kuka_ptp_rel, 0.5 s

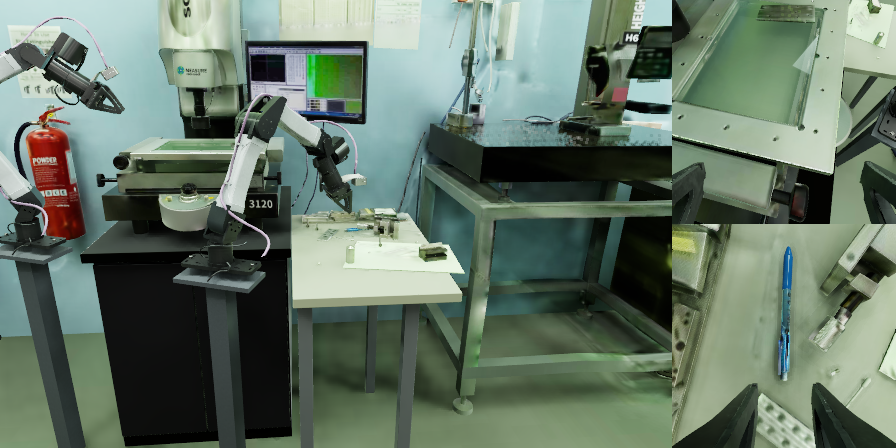R joints -24 116 86 -37 14 29, 415 -540 85, 25 -38 -89, -83 -56 0, 31. L joints -50 63 92 -65 5 3, 171 85 399, 45 -67 -60, -83 -56 1, 90. Camera -991 -888 515, 91 25 -32, 27 -96 1

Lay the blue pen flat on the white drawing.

R: PTP_REL {A1 0.12, A2 0.97, A3 0.19, A4 0.69, A5 0.39, A6 1.16}
R: GRIP(29.6)
L: PTP_REL {A1 -1.10, A2 0.10, A3 -0.11, A4 0.91, A5 -0.19, A6 -0.01}
